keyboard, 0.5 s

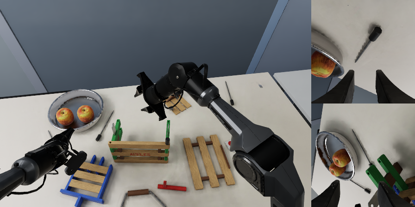R -50 531 460, -54 77 33, 44 59 -67, 43. L -350 644 343, -39 80 46, -56 19 -81, 26. Camera 746, 0 76 65, 100 0 0

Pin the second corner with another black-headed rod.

L> a4 f21 s3 k4 e8 j3
